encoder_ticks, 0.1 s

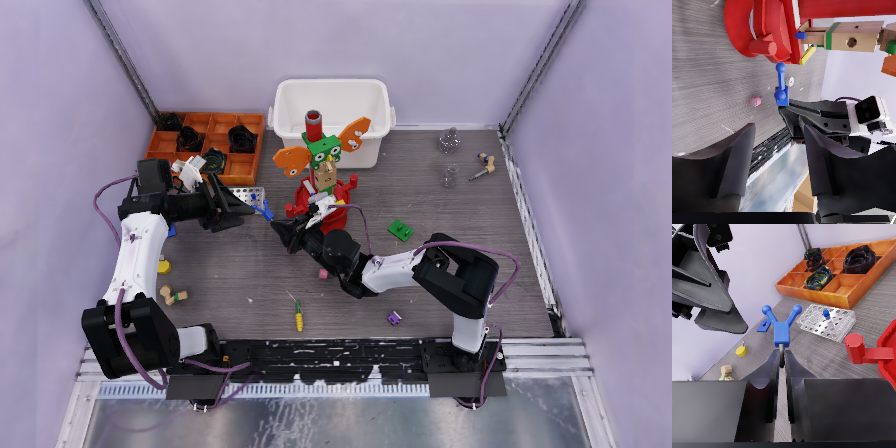R joints 60 107 49 62 15 25, 277 139 188, 69 72 8, 67 -60 -44, 6. L joints 10 74 62 -46 51 -24, 281 214 222, 47 -71 -53, 7 -56 82, 50. Camera -171 7 968, 49 -1 -87, -1 -100 0
2733,3263,2607,2752,2218,2327,6,2164,2888,2748,1524,2634,1773,50

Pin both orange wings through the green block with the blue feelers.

2732,3264,2607,2750,2216,2328,0,2165,2889,2746,1531,2648,1765,50
